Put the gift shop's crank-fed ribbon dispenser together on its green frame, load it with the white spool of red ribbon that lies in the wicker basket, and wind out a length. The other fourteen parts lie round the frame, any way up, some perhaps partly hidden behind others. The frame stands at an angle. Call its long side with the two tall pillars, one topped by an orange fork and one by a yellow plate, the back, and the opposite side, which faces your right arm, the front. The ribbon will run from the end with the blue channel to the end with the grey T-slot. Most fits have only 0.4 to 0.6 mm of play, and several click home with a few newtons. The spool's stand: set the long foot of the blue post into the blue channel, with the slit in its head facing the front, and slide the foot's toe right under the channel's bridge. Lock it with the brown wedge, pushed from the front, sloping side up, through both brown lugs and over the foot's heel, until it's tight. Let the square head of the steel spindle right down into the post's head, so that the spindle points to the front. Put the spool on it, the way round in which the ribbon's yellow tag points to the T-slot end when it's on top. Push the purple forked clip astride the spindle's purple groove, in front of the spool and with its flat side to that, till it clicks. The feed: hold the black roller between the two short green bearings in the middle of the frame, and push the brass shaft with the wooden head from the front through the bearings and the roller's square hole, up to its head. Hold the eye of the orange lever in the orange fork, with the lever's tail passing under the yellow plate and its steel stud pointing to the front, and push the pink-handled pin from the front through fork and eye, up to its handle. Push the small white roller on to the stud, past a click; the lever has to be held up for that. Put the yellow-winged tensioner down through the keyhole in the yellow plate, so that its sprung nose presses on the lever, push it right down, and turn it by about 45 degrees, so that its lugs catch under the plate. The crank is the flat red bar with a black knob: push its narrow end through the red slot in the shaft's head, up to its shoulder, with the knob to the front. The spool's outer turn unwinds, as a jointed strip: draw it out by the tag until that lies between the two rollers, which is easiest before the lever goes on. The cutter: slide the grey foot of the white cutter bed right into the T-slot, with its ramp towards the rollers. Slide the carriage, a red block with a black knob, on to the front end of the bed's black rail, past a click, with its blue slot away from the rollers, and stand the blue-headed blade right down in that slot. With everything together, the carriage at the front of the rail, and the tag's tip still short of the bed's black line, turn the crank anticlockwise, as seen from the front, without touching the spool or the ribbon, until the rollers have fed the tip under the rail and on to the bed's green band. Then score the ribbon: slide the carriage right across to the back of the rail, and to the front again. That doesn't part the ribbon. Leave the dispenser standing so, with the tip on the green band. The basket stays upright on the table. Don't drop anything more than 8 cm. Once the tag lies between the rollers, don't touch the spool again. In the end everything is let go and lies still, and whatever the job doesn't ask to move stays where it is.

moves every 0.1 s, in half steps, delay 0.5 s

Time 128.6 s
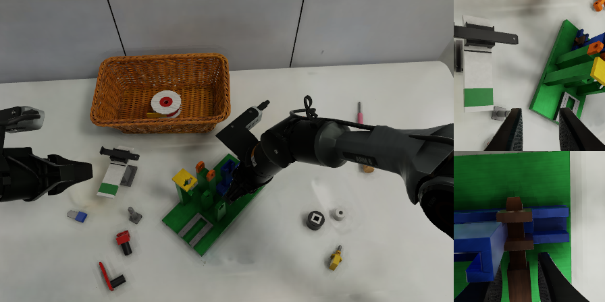C559 R511665332477595519565500576022 L445627317554570547583448481022

R516458477502492496500 L507490561508504497500
R524458470502490496500 L504496530
R531452460502488494500 L501502508
R536440453502486494500 L500504504
